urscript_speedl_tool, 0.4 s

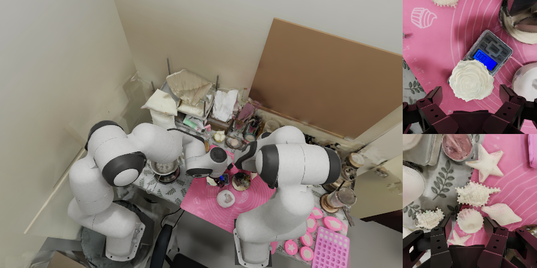R 308 1223 451, 0 100 1, -11 1 -99, 50. L 80 1189 358, -1 100 1, 63 1 -77, 85. Camera 1244, 2 89 46, 100 -2 0

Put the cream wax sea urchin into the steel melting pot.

speedl(in_tool([0.002, 0.002, 0.005, 0.00, 0.00, 0.00]), a=5) # right
rq_move(104) # right
speedl(in_tool([0.000, 0.000, 0.023, 0.00, -0.01, 0.00]), a=5) # left
rq_move(0) # left
